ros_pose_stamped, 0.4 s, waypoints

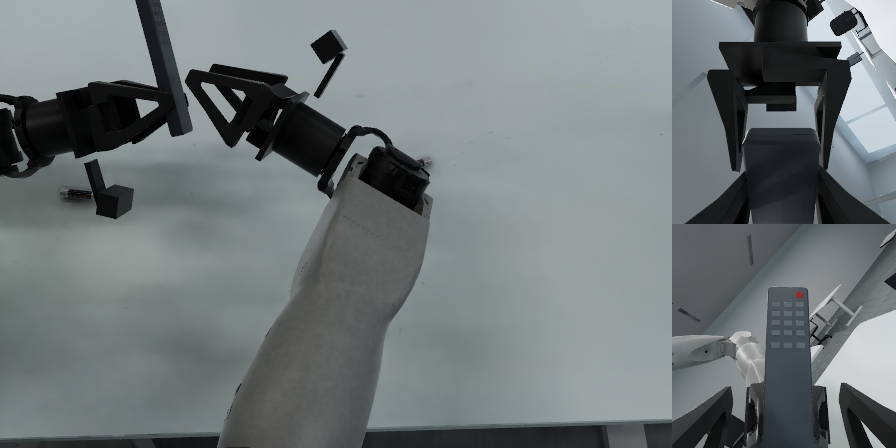R 533 212 205, -45 85 26, 43 46 -77, 67. L 489 224 184, 86 -46 21, 44 46 -77, 38. Camera 404 -213 805, 22 34 -91, 83 -55 0
right_pose: {position: {x: 0.5333, y: 0.2119, z: 0.2048}, orientation: {x: -0.515, y: -0.327, z: -0.062, w: 0.790}}
right_gripper: {position: 0.0671}
left_pose: {position: {x: 0.4894, y: 0.2238, z: 0.1839}, orientation: {x: -0.132, y: 0.614, z: -0.501, w: 0.595}}
left_gripper: {position: 0.0377}

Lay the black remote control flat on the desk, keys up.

right_pose: {position: {x: 0.5228, y: 0.2430, z: 0.2149}, orientation: {x: -0.515, y: -0.324, z: -0.057, w: 0.792}}
right_gripper: {position: 0.0678}
left_pose: {position: {x: 0.4894, y: 0.2238, z: 0.1839}, orientation: {x: -0.132, y: 0.613, z: -0.502, w: 0.595}}
left_gripper: {position: 0.0000}
